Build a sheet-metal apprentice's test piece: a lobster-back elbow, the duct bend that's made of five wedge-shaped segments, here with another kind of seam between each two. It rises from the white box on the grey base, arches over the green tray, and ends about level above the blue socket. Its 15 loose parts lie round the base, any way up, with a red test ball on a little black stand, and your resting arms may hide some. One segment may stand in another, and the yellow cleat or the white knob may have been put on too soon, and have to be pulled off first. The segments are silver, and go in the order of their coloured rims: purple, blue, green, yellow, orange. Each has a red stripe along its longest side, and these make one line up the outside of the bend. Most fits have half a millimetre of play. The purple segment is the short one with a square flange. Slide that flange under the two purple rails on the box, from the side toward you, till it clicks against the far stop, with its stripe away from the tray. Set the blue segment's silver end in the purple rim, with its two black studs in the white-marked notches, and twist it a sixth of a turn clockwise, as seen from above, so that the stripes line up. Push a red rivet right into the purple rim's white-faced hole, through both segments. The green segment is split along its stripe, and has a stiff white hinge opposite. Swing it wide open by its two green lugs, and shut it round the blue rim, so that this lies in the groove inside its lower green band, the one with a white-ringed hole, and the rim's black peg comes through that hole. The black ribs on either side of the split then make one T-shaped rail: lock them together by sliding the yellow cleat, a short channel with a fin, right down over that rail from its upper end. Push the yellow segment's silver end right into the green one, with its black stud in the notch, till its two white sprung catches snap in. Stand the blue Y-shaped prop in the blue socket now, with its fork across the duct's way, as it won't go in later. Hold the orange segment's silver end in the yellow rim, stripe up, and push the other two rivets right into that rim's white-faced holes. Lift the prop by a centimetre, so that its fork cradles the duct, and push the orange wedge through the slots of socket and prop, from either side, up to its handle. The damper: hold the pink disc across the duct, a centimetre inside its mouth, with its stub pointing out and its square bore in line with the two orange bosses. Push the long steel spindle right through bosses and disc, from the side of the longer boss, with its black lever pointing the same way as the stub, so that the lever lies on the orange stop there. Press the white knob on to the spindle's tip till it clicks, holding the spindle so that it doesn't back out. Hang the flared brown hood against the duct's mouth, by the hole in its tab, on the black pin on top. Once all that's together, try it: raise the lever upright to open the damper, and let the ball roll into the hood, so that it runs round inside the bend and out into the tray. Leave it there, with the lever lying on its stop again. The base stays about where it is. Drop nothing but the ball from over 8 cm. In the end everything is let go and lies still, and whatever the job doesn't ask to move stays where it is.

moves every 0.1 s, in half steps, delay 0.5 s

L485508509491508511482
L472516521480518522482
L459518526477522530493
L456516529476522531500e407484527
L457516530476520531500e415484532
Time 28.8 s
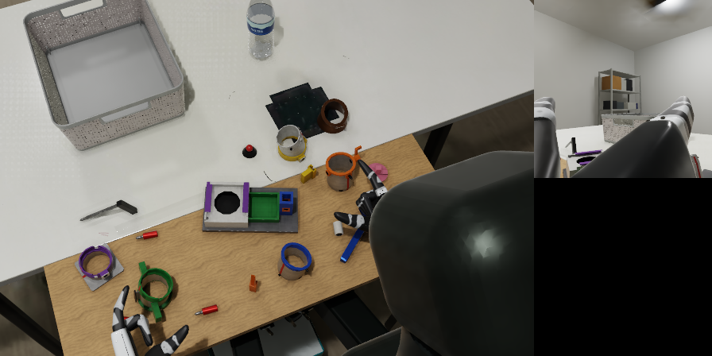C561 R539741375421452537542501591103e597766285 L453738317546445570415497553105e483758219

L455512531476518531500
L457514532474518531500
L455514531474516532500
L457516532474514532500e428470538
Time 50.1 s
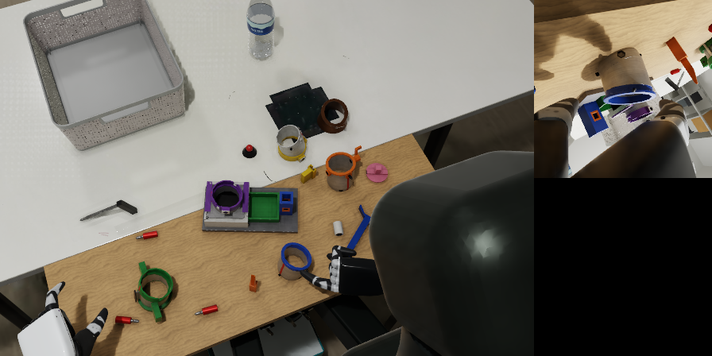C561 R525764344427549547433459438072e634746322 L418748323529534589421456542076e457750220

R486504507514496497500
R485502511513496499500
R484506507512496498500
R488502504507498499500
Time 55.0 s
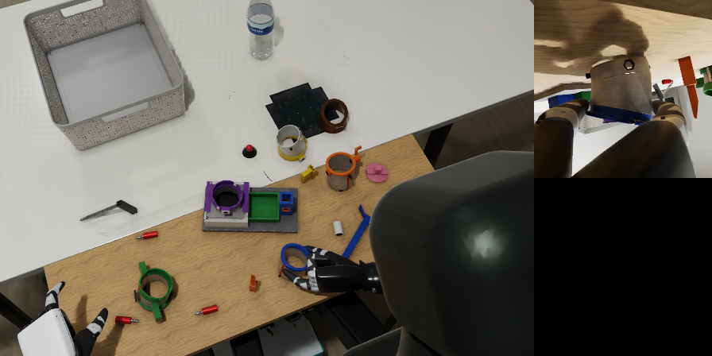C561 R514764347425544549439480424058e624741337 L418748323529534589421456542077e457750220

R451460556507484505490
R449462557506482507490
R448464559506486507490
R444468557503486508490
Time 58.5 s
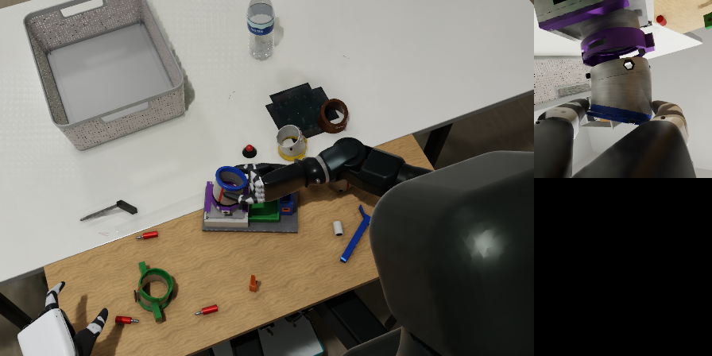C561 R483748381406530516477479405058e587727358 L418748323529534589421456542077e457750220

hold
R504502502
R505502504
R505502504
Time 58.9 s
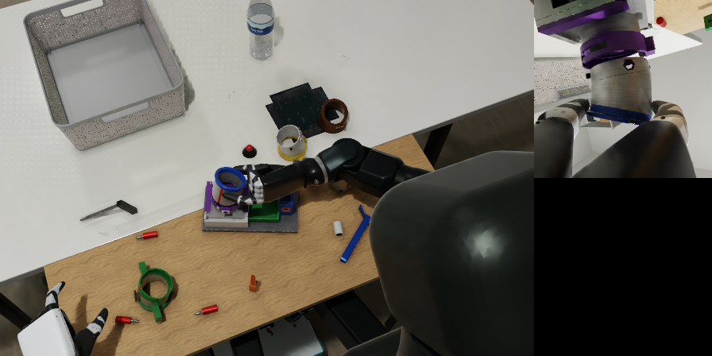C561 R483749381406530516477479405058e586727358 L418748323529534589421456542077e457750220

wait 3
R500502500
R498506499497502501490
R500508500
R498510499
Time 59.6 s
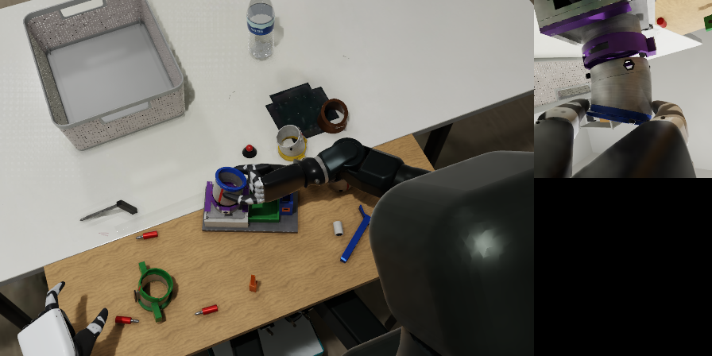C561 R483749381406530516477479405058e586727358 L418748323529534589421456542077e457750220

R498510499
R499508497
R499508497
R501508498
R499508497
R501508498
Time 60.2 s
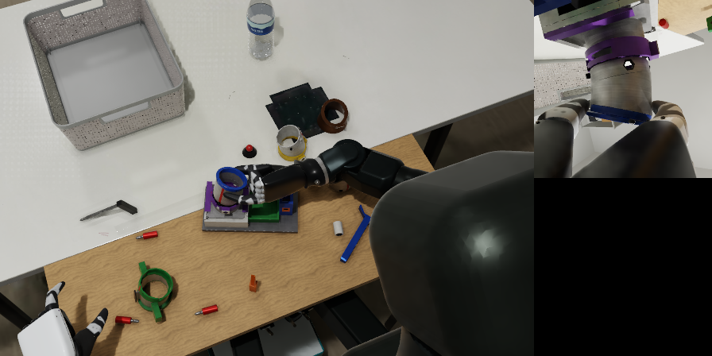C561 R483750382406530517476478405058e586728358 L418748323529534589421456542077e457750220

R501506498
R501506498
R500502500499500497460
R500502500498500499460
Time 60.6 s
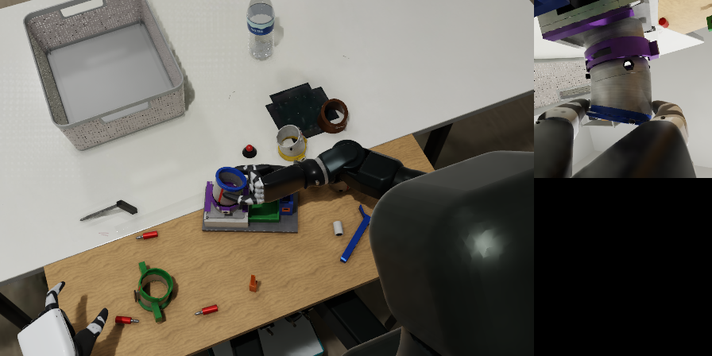C561 R483750382406529517476478405057e585728357 L418748323529534589421456542077e457750220

R500500500497498501460
R499500502496498500490
R499504502
R499508502
R500506500
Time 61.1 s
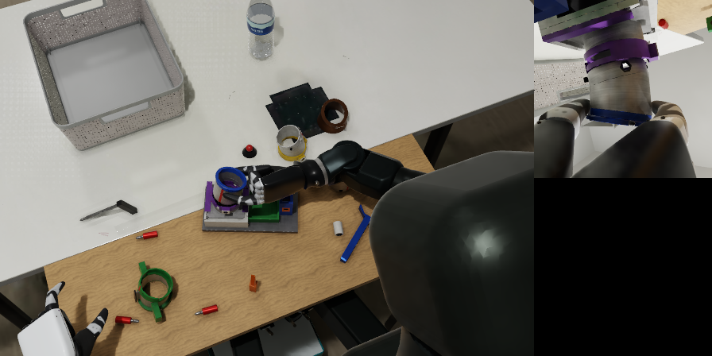C561 R483751382406529517476477406056e585728357 L418748323529534589421456542077e457750220

R500500500
R500500500
hold
hold
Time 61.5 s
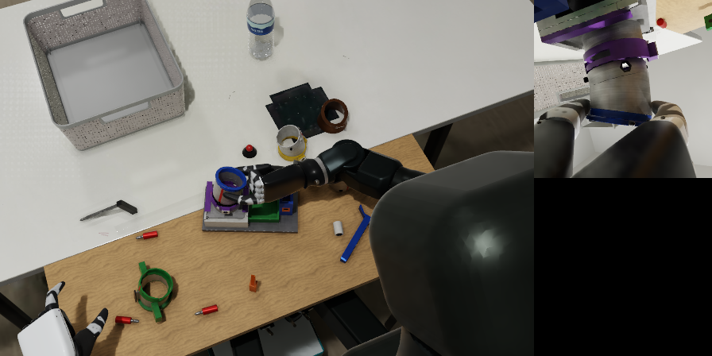C561 R483750382406529515477475406056e584728357 L418748323529534589421456542077e457750220

R500496500
R501492503
R501490503
R502490501
R502492501
R503494503
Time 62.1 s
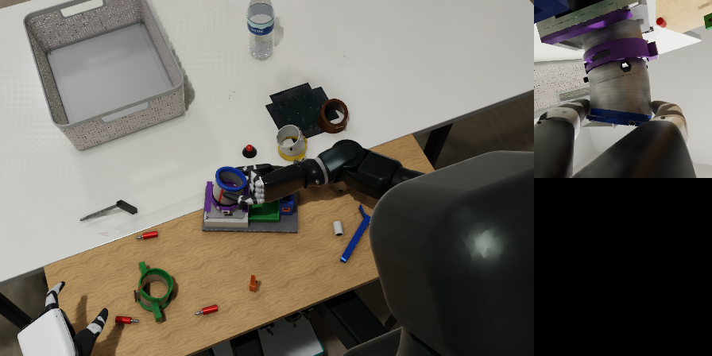C561 R483750382406529515477475406056e584728357 L418748323529534589421456542077e457750220

R503496503
R501496503
R501496503
hold
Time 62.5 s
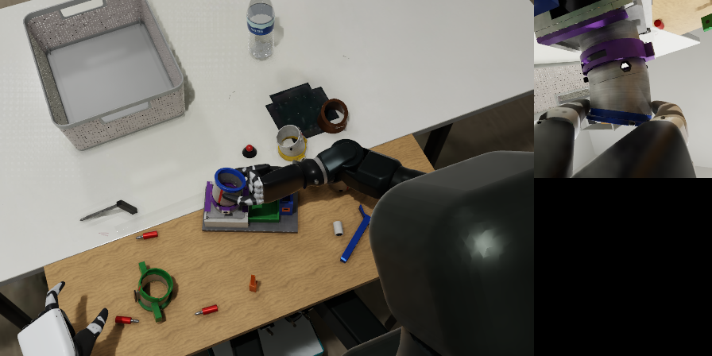C561 R483750381406530514478475406056e584728357 L418748323529534589421456542077e457750220

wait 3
R500496500499500502490
R501494498497502503490
R500496500
R500496500
hold
hold
R501502498
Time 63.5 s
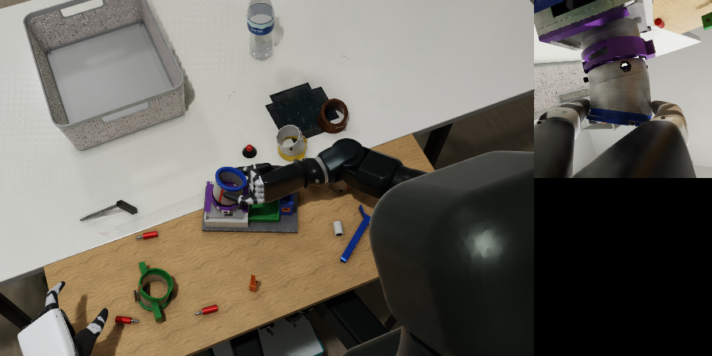C561 R483750381406530514477474406056e585728358 L418748323529534589421456542077e457750220

R501504498
hold
hold
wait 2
R499504497
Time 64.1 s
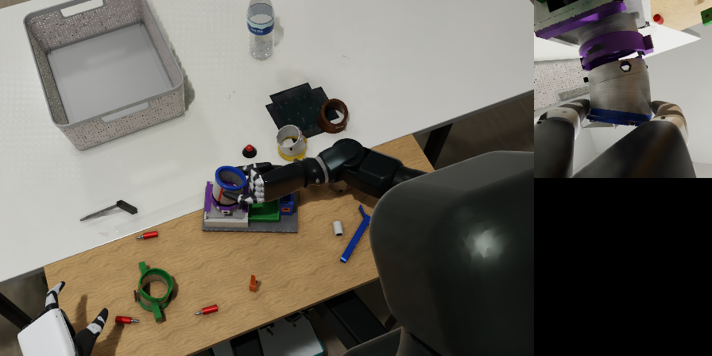C561 R483749381406529515477474406056e585728357 L418748323529534589421456542077e457750220

R498508495
R497510497498500499490
R498508499
R498506499
R498506499
R498506499
R499506497
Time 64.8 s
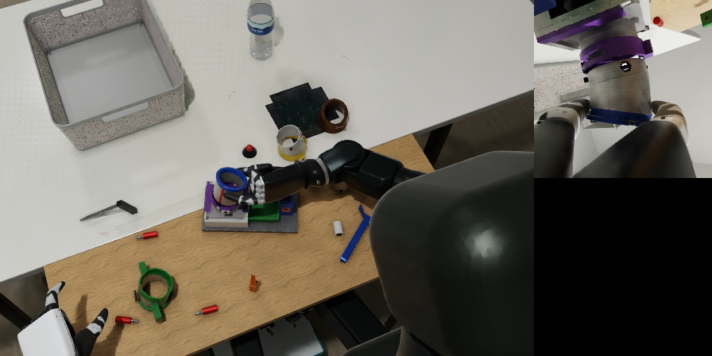C561 R483750381406530515477473407056e585729357 L418748323529534589421456542077e457750220

R499506497
R501504498
R501504498
hold
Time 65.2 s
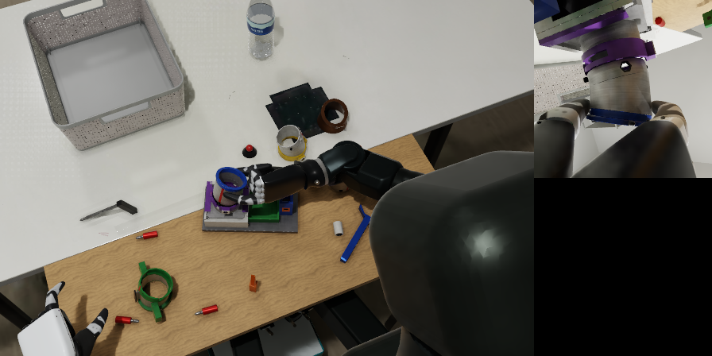C561 R483751382406529515476473407056e585729357 L418748323529534589421456542077e457750220

R498506499
R499510497
R499512497
R499512497500498500490
R497512497
R496512498
R497506497
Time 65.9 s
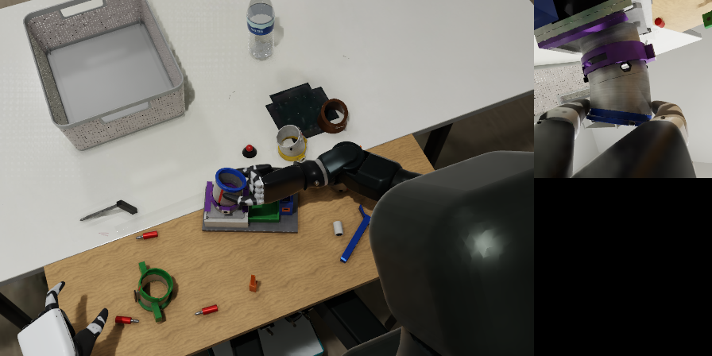C561 R483751381406529515476473407056e584729356 L418748323529534589421456542077e457750220

R499502497
hold
R499502497
R499504497
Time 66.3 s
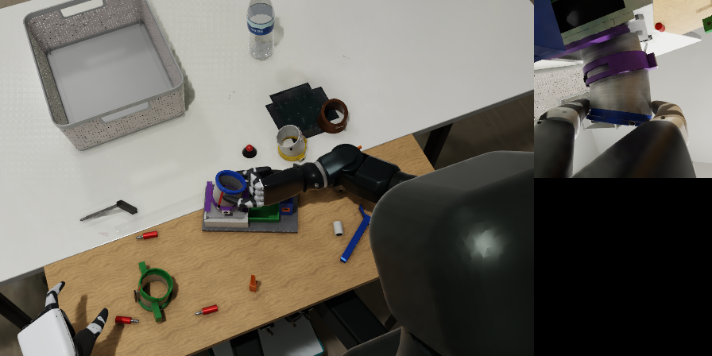C561 R483753381405529515477472407056e583730356 L418748323529534589421456542077e457750220

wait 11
R500500500
hold
hold
hold
hold
hold
hold
hold
hold
R500500500498514499490
R503498499496526498490
R507502499494534498490
R508502497496534500490
R506500496496532500490
R506502496494532500490
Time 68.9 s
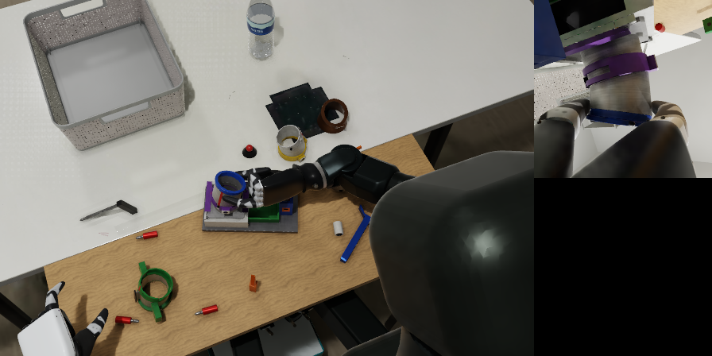C561 R482753381406529517475473407056e584731355 L418748323529534589421456542077e457750220

R500500500500500500490
R500500500500500500490
R502502505499506497490
R504500502498506499490
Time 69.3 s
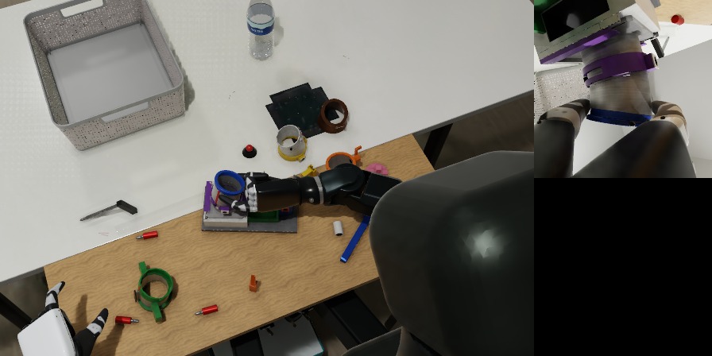C561 R482753381411531535456471415056e590734353 L418748323529534589421456542077e457750220

hold
hold
R502498501497516501490
R503498499496530500490
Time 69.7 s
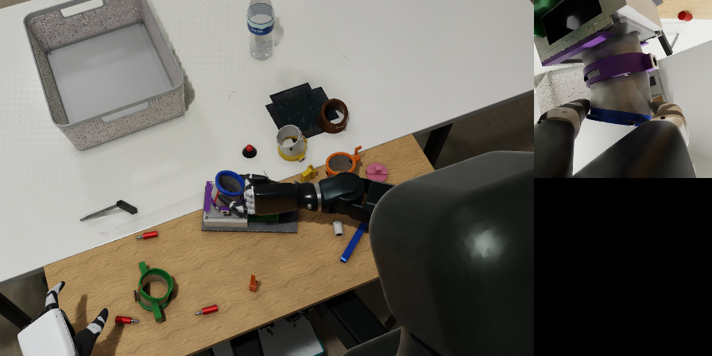C561 R482753381414531541451471418056e591736352 L418748323529534589421456542077e457750220

R502496496495534502490
R502498496496534500490
R502498496494534500490
R500498496495534502490
R498498495495534502490
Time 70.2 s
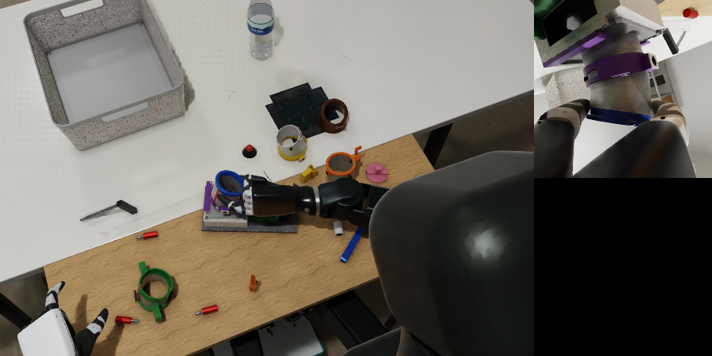C561 R482753381418532547444470423056e592738350 L418748323529534589421456542078e457750220

R498500495495534502490
R496498494493534501490
R496498494493534501490
R494498493493534501490
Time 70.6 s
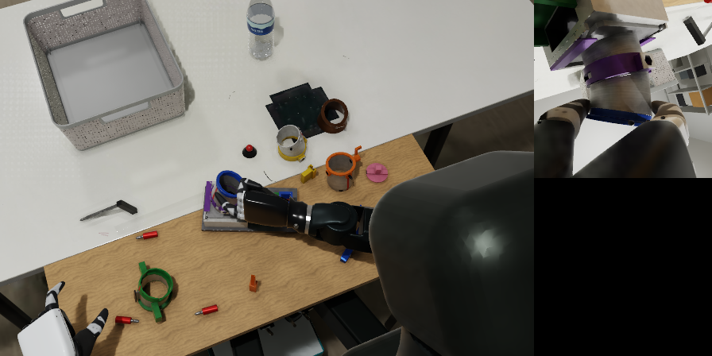C561 R482753381431535564427468439056e589743345 L418748323529534589421456542078e457750220

R494500493496536500490
R493500495496522500490e463498491
R493500495497506501490e484492507
hold
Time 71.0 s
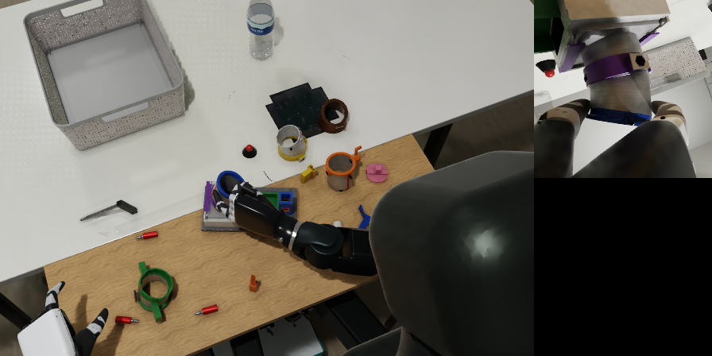C561 R482753380451537579414467462056e581748338 L418748323529534589421456542078e457750220

hold
hold
hold
hold
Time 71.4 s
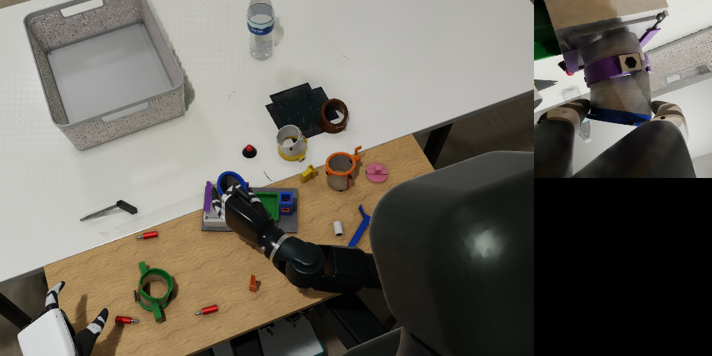C561 R482753380465539585409466478056e574750334 L418748323529534589421456542078e457750220

hold
hold
R500502500498500499517
R500500500498502499517
R500500500500502500515
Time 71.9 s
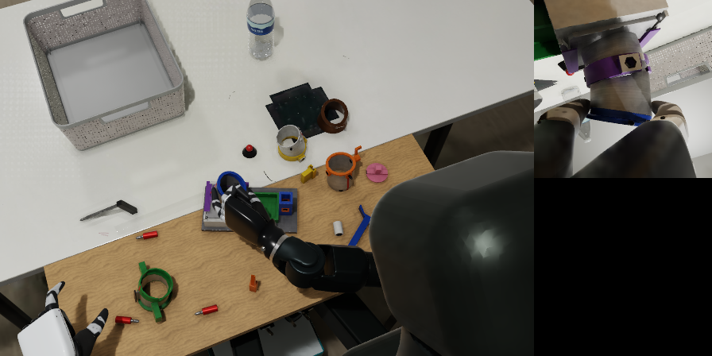C561 R482753380464538585409466477056e574750334 L418748323529534589421456542078e457750220

R500496500502500501505
R500496500
R502496501
R501496503
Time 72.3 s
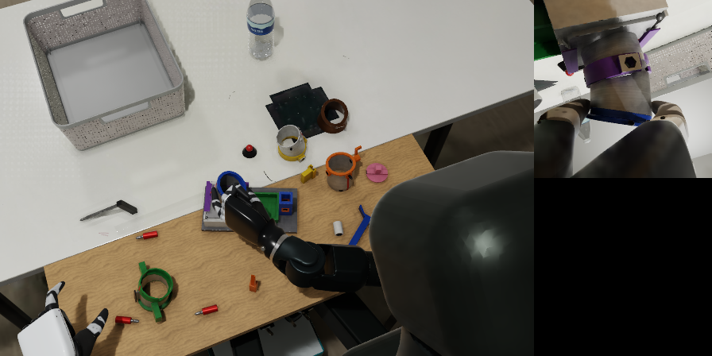C561 R482754380464539585409466477057e574750335 L418748323529534589421456542078e457750220

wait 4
R505496487 L493474486500500500460
R510494471 L487448473500500500460
R510494465 L484434465501500503467
R517496470e513496510 L481444499499500502490
R522494479e518492518 L479454535497500501495
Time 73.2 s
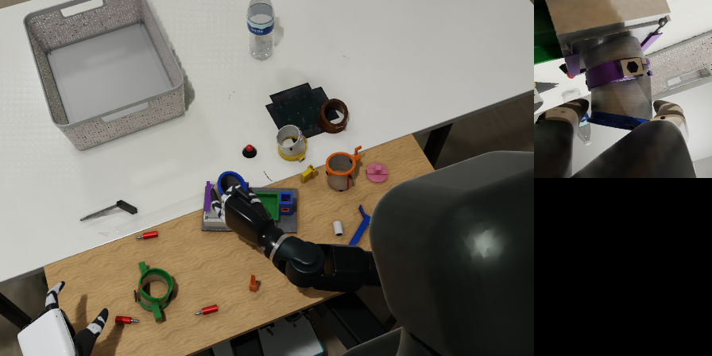C561 R482755380464540585408467477060e574750334 L418748323529534589421456542078e457749219

R522488489 L482454553
R527480502500504504500 L486462566e474512578
R533482503498506506500 L487476575e482518590
R540486503498508506500e525496512 L487480579
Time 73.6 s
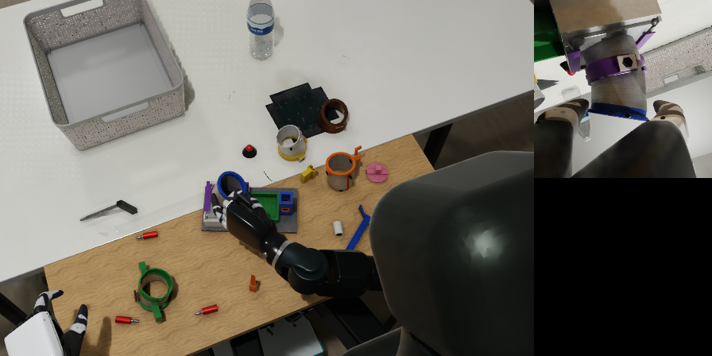C561 R483753375464539585409466477060e575751334 L416739319529533590420456542032e454747218

R556486510498510506500e539496511 L490484578494506504500
R567482515497510507500 L489488575485512509500
R562482517497510507500 L489486563485512511500e463478569
R568490519497512507500 L486484555484512513500e468478567
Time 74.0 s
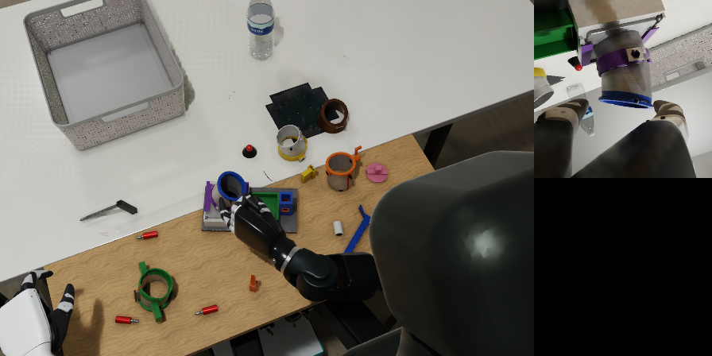C561 R487750373464538585409465477060e579750336 L412733328529536589421456543029e447746227

R572492519497512507500 L492488557483514510500
R579490519496514509500 L492490557483514510500
R582492521496514509500 L492490555481512514500
R583494519496512509500 L492492555481512516500
